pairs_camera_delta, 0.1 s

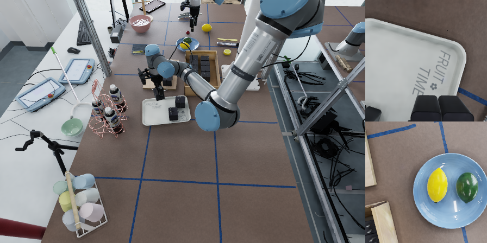R 85 -715 1482, 0 58 82, 29 -78 55, 87. L -150 -186 1234, 1 57 82, -39 -75 53, 65. Camera 1008, 0 -57 -82

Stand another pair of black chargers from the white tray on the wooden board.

R: position x=+0 y=+0 z=+0 grip=+1 | L: position x=+14 y=-95 z=+19 rotation rx=-0.1 ry=-10.8 rz=-15.5 grip=-40
